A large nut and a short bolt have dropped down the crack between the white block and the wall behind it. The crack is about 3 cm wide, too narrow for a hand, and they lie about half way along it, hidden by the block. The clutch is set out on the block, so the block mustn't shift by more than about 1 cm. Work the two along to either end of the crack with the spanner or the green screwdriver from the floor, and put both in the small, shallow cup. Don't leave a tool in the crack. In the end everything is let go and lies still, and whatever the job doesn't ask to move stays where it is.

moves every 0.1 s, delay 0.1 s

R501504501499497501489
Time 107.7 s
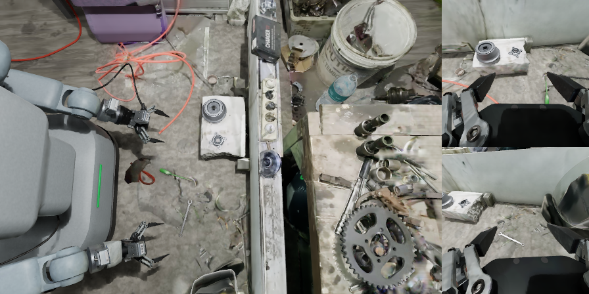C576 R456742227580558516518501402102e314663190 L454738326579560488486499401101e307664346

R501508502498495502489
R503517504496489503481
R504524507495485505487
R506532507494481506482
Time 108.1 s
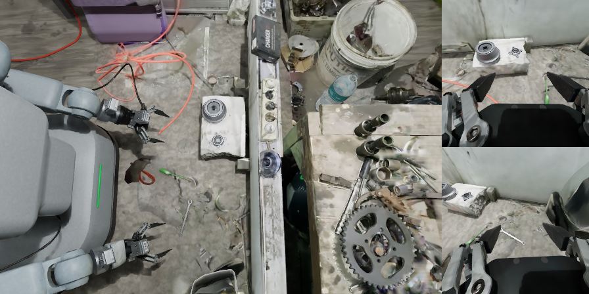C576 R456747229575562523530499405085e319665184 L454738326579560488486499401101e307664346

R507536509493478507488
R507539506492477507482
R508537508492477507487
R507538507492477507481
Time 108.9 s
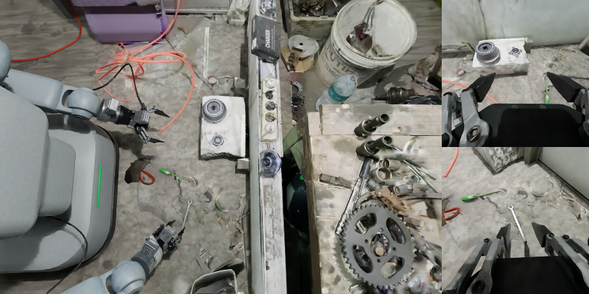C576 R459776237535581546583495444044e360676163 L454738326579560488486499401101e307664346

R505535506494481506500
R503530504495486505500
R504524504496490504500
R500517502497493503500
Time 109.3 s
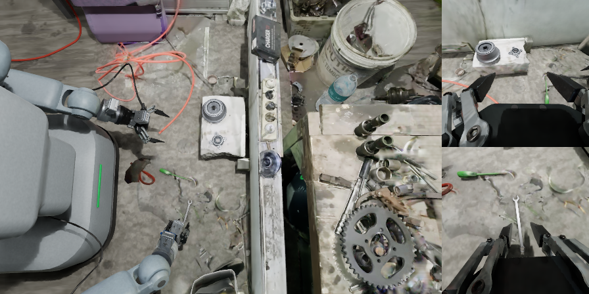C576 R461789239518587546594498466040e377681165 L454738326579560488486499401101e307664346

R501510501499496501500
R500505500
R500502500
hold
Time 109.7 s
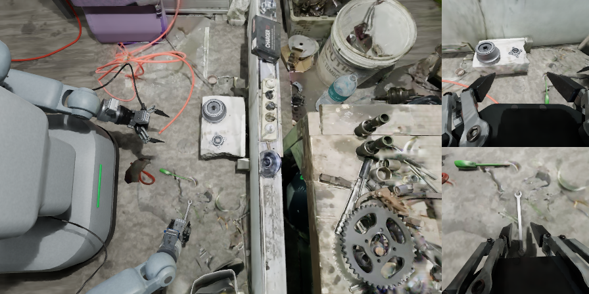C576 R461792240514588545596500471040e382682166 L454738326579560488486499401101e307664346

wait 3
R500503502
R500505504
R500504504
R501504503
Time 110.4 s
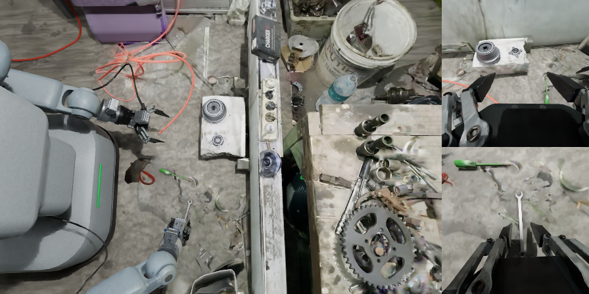C576 R461794241514588545596500472040e382683167 L454738326579560488486499401101e307664346

R502505503
R501505503
R501505502
R502505503
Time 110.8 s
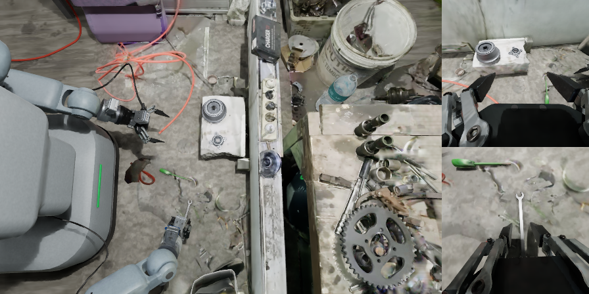C576 R461795242514588545596500472040e383684169 L454738326579560488486499401101e307664346

R502504503
R501504501
R501504499
R501504499
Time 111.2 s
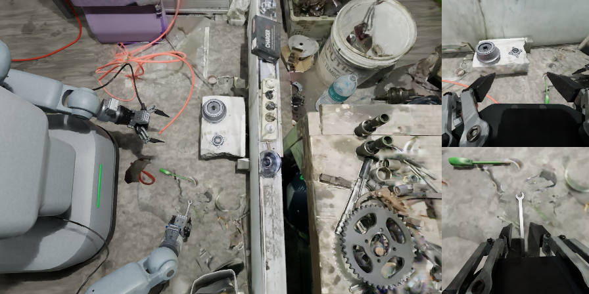C576 R461797243514588545596500472040e383685170 L454738326579560488486499401101e307664346

R500505499
R500500500
R500500500500500500500
hold
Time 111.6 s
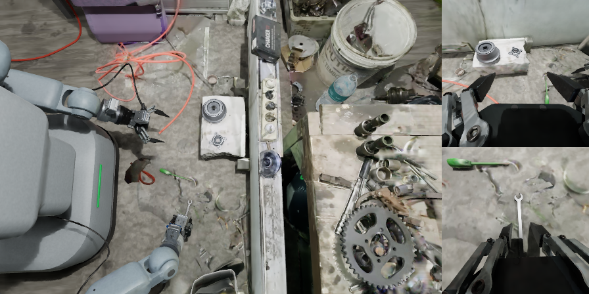C576 R462797244514588546596499472040e384685170 L454738326579560488486499401101e307664346

hold
R499501499500500500460
R499501499500500500460
R500501499500500500472
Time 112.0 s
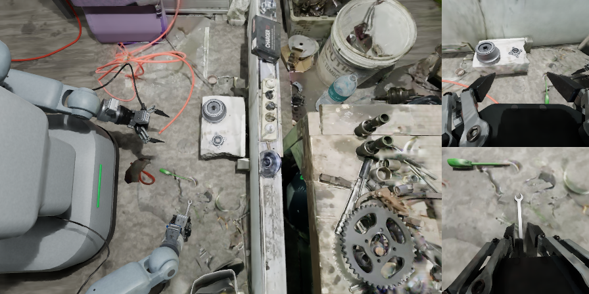C576 R462797244514588546596499472023e384685170 L454738326579560488486499401101e307664346

R500500500500500500483
R500500500500500500483
R500500500500500500483
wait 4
R500495500 L500501497497500501490
R500489500 L501501495494500502490
R499478507503500500490 L502502491489501504482e507503513
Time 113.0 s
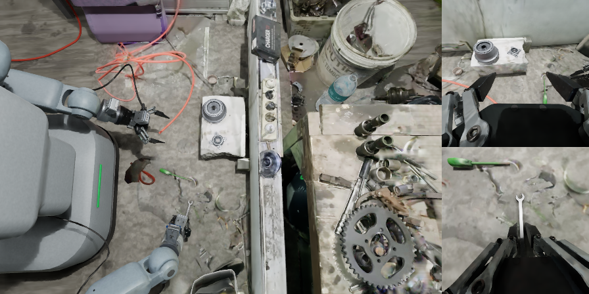C576 R462796244514588546596499472018e383685170 L454738325579560486486496401097e308665347

R499470514505500500490 L503502487485501505487e510506517
R497464522508500500490 L503503483482502507481
R495460529510501500490 L503504480478502508487
R493461533512501500490 L505504482477501508482
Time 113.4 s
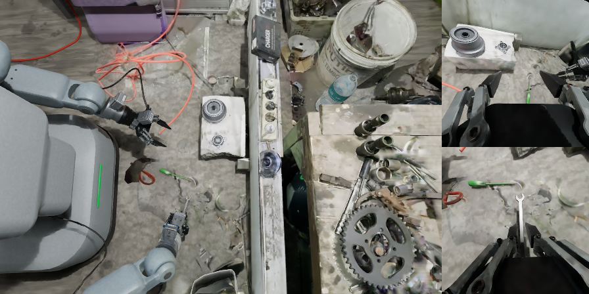C576 R460785250514584552596503471018e381683167 L454740318572561469486469406076e312667351

R493461535513500500490 L505506483478501508487
R493462535513500500490 L505506482478501508481e521513518
R493462536513501500490 L504506481477502509487e523511523
R493466533512500500490 L502508479478503509482
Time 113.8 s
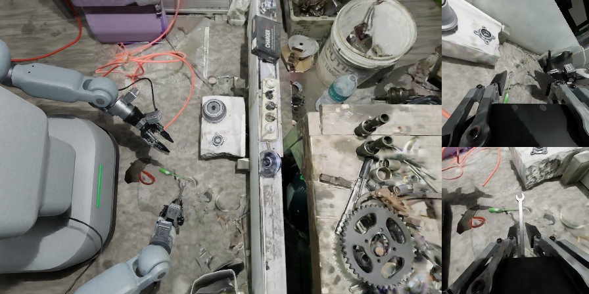C576 R457770264514574566595509471018e376683167 L456742310565555447490437423054e319673354

R494470529511500500490 L503507479477502508488
R497478520507500500490 L503507480478501508489e525511517
R497484513505500500490 L504509480480501508495e527509521
R499491507 L503510482486502506500
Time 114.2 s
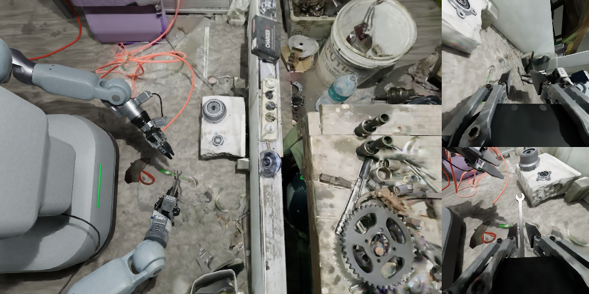C576 R455761273513566574595512472018e374684169 L458744302559542431496416446039e327678359

R500496503 L503508484489501505500
R501497502 L504505490494500503500e515502514
R501497502 L503504493e514497521
R500497501 L500504497
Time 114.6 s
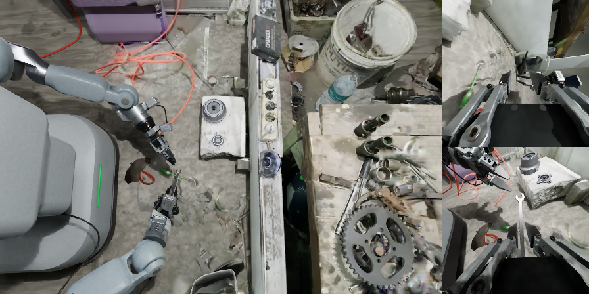C576 R455759275513564576595513472018e373684169 L460747296555534424501408460037e334681363

R500498501 L499502497
hold
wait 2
L501502496500500500493
L502504493500500500493
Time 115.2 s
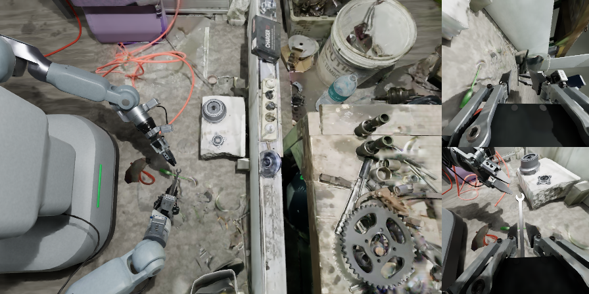C576 R455759275514564576595513472018e373684169 L460748295555534424501408460036e337680366

L504505488499500500490e513501509
L506507486500500500493e516502512
L505508486501501500491
L506505487500501500493
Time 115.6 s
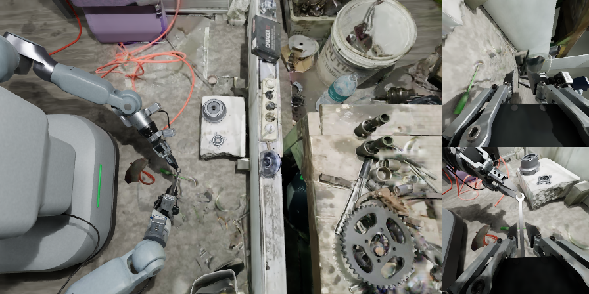C576 R455759275514564576595513472018e373684169 L462750291555534424501408460026e340681368

L506504491
L505503493e512501508
L502502496500500501479e509498509
L499502498500501500480
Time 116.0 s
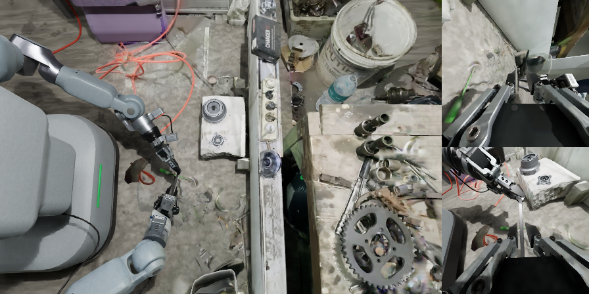C576 R455759275514564576595513472018e373684169 L464751288555533423501408461021e344683368

L499500499500500500489
L499499498
L499499498
L499499498
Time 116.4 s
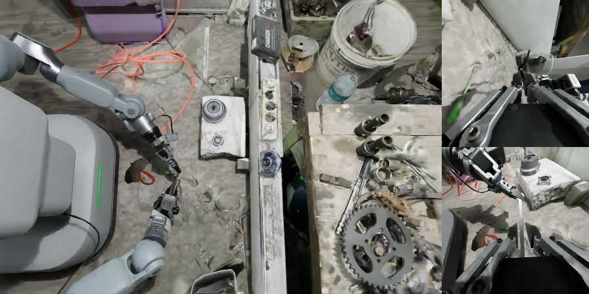C576 R455759275514563576595513472018e373684169 L465752288555534424501408460004e344683369

L499499498
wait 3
R500500500500500500522
R500500500500500500522
R500500500500500500519
R500500500500500500506 L501501502
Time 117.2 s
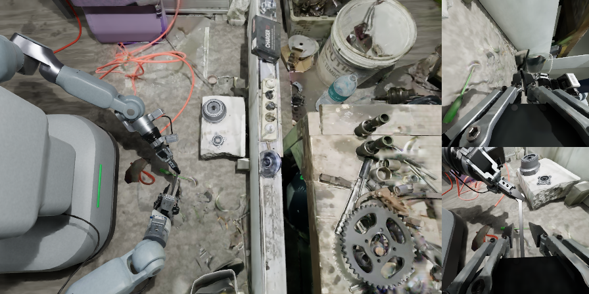C576 R455759275514564576595513472036e373684169 L464752287555534423501408460004e344683369

L501501503
L501501502
L500501502
R500496495
R499492491 L501500502
R497485479 L506495505504501500497
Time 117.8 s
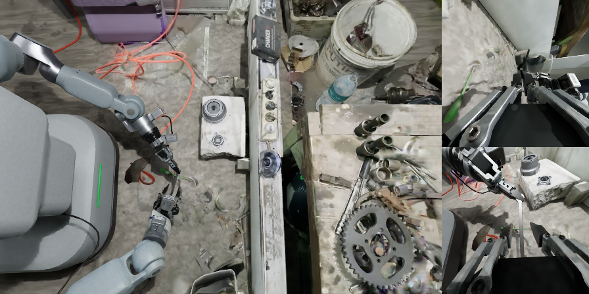C576 R455758274514563576595513472039e372683168 L464752287555534423501408460004e345682370

R495480471 L510490508508501500497e509492517
R495480462 L522477513514501499497e515489525
R494481459 L527470514519503499497
R493485455 L532460515522504499497
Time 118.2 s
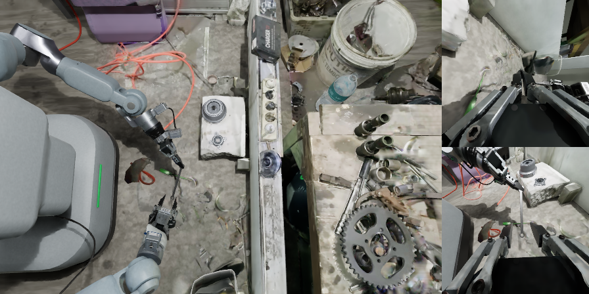C576 R453751264513563576595513472039e369677161 L468750292553545429503414448004e347680375

R492487454 L536458519524504499497
R492490456 L540460520523504498497e550495522
R493491460 L543465520522503497497e559494521
R495494471 L546477521522504498497
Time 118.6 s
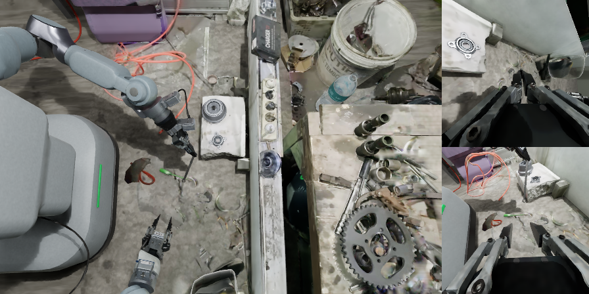C576 R450746246514563576595513472039e364665151 L481736301549568445501437423004e361679382

R497497479 L549483518519504499497
R498498490 L554489522518502499497e568489505
R500500495 L555493524518502500497e573474512
L555495528520502500497
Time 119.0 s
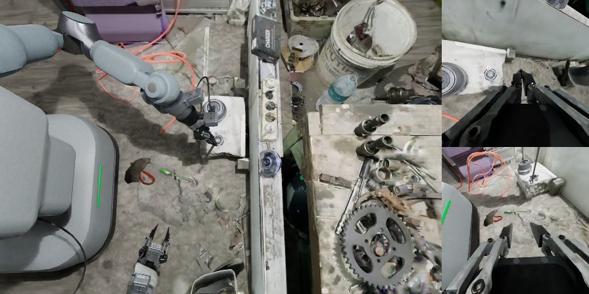C576 R449743238514563576595513472039e362659148 L503729310547582468496465406004e389676384

L555496527520502500497
L550497523517502500497e562461501
L546496523516502500497e555459499
L534498520512501500497
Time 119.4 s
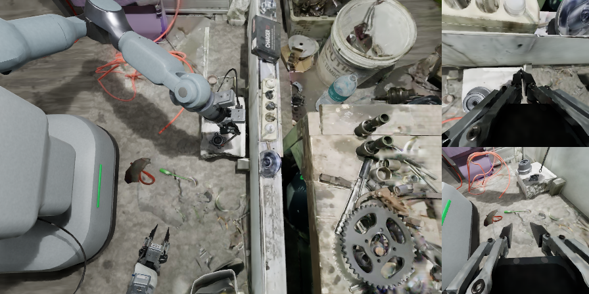C576 R449744238514563576595513472039e362659148 L524726319546588488493490401004e415664385

L524498513508500500497
L510501506504500500497e513488498
L503500502e506492501
hold
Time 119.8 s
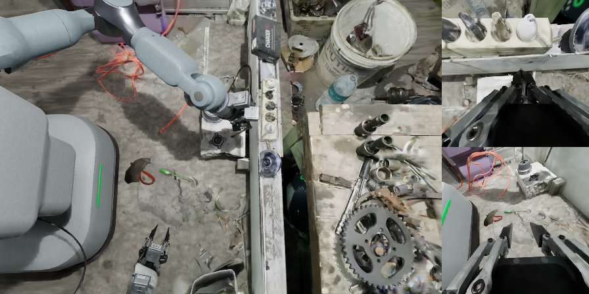C576 R449744237514563576595513472039e362659148 L532726323547588496493499400004e424656384

hold
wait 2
L500500506499499497497
L499500513497498493497
L496501527494496486497e467487531
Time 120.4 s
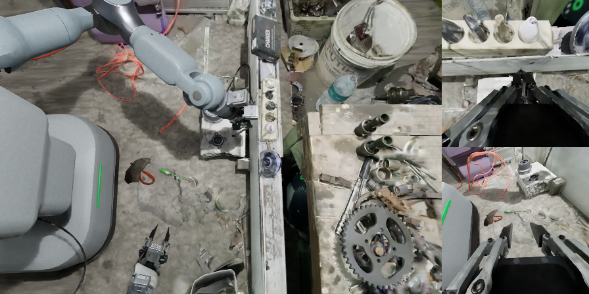C576 R449744237514563576595513472039e362659148 L532725324548587496493499400004e424656385

L495500534492495481497e454485536
L491504541492495479497
L489506537490495479497
L491510531492496483497
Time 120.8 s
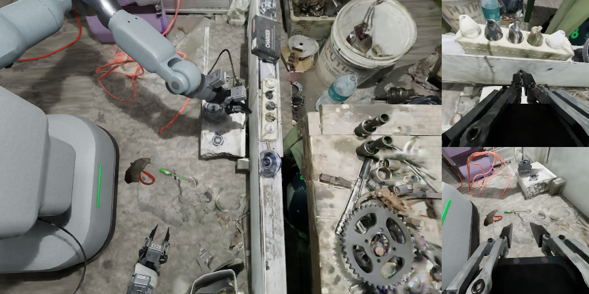C576 R449744237514563576595513472039e362659148 L531723340574567490499487401004e406651399

L496513523494497487497
L501520511497498494497
L503527506
L505531499500501503497
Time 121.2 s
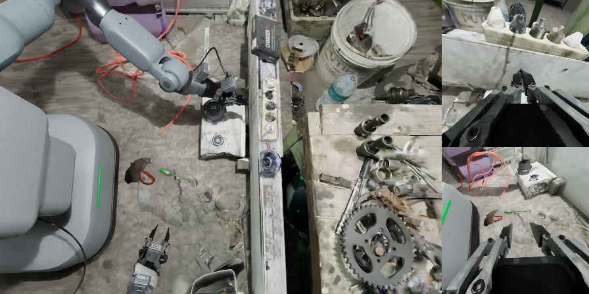C576 R449744237514563576595513472039e362659148 L530728348584554489501480402004e397652401

L505535500500501504497
L505538504501500504497e505521486
L505539502500500504497e505523484
L504531503500500503497
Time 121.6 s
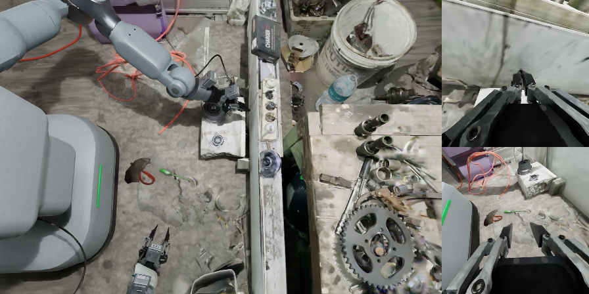C576 R449744237514563576595513472039e362659148 L532742347581558487500479402004e400658396

L503521505501500502497
L501511503
L500504500
hold
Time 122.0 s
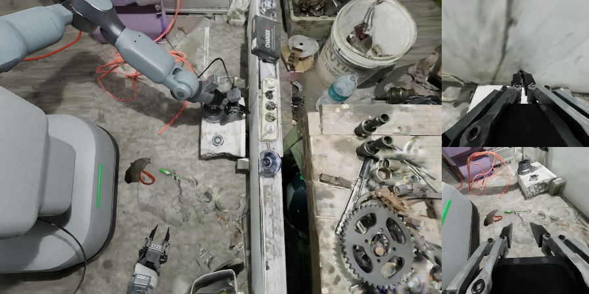C576 R449744237514563576595513472039e362659148 L533749348579559488500479402004e402662393

hold
L501502499
L502503499500500501497
L502504499500500502497
L503503500
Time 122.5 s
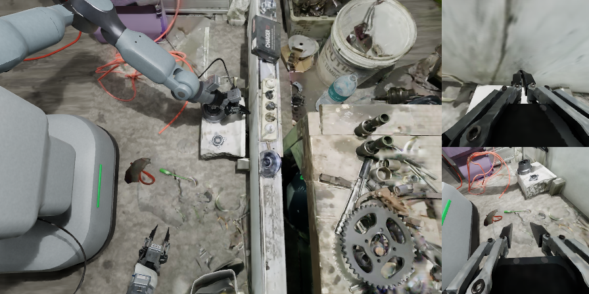C576 R449744237514563576595513472039e362659148 L534750348579560488500480402004e402663393

L503503500500500501497
L503504500
L503503500
L503502500
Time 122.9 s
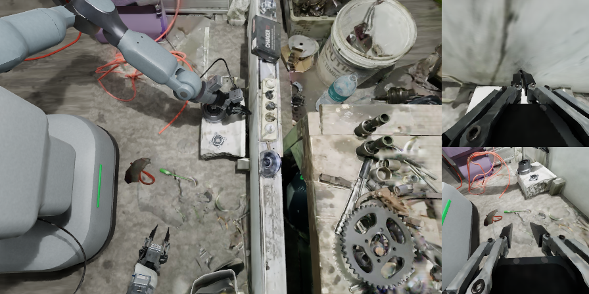C576 R449744237514563576595513472039e362659148 L535751348578561488501480402004e403663392

L503502499
L503502499
L503501499
L503501500
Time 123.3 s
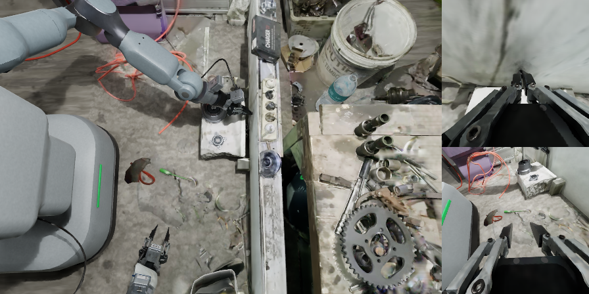C576 R449744237514563576595513472039e362659148 L536752348578561488501480402004e404664391

L502500499
L500500500
L500500500
hold
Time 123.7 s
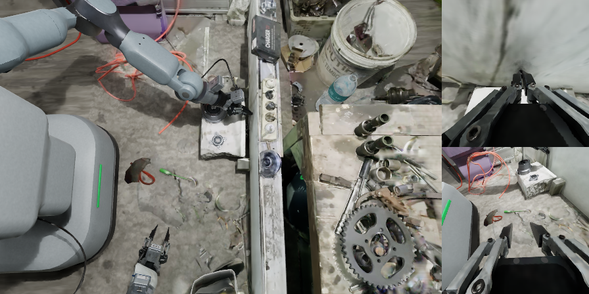C576 R449744237514563576595513472039e362659148 L536752348578561488501480402004e404664391

hold
L499502500
L497505500
L497505500
L498506499500501501497
L499506499
L499507500
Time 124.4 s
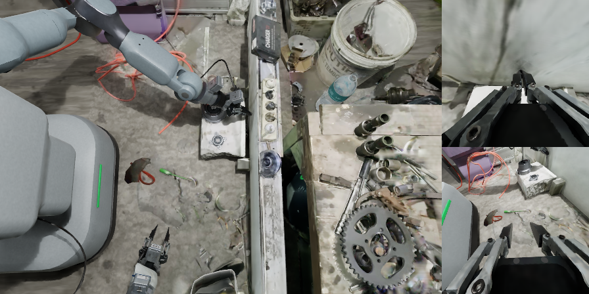C576 R449744237514563576595513472039e362659148 L535754348578562487500479402004e404664391

L500506500
L500506499
L500506500
L499506500
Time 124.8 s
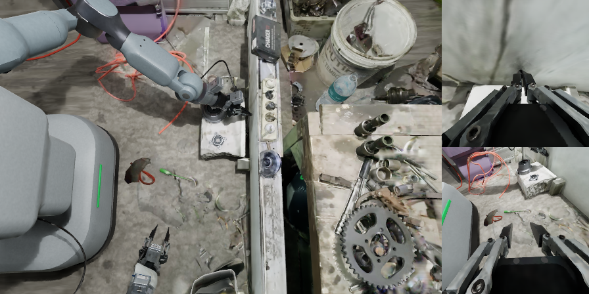C576 R449744237514563576595513472039e362659148 L535756348578562487500479402004e405665390

L499507500
L499507499
L499507499
L500500500
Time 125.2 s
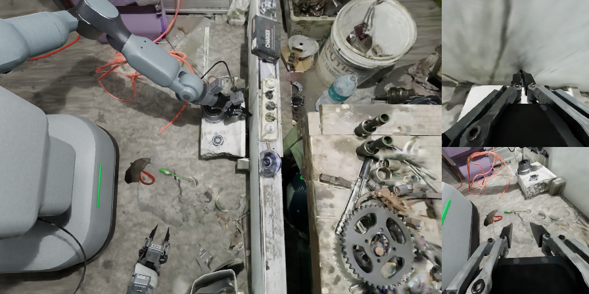C576 R449744237514563576595513472039e362659148 L536757348578561487500479402004e405666389

L500500500
L499500500
hold
hold
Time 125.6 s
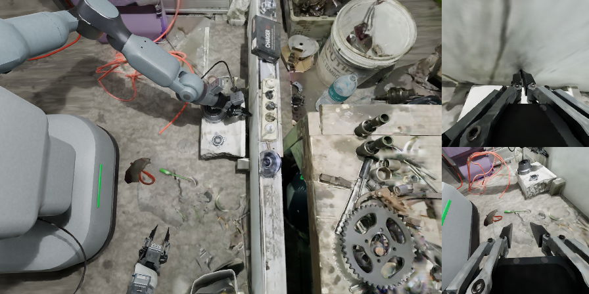C576 R449744237514563576595513472039e362659148 L536757348578562487500479402004e405666389

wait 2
L499500501500500499497
L498499501
L497499505
L498498508
L499499515
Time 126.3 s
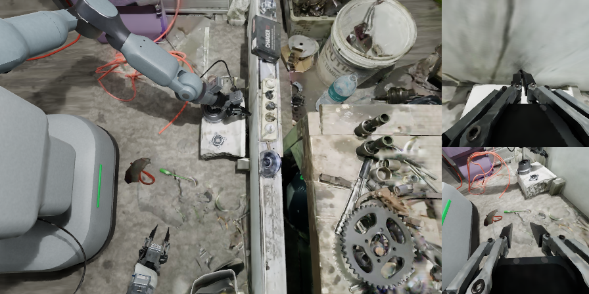C576 R449744237514563576595513472039e362659148 L535757349578561487500479402004e404665390

L501499520
L501500529
L501500534
L501500536
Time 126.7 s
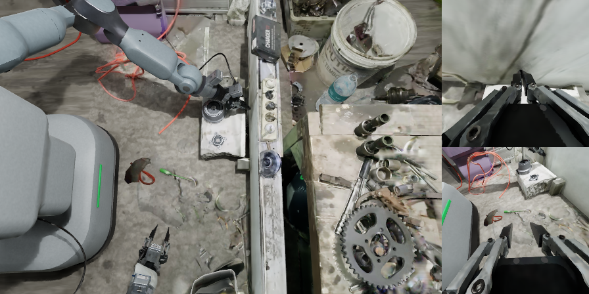C576 R449744237514563576595513472039e362659148 L535756355578561486499479402004e403663392

L501500536
L502500536e493499503
L502499538501498499497e494500502
L501499538501493499497
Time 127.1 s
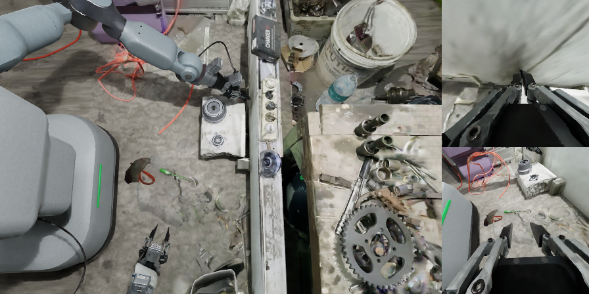C576 R449744237514563576595513472039e362659148 L535756370578561486499479402004e401662394

L499501527500489499497
L498500517500485499497
L496500512500482500497
L496499507499482499497
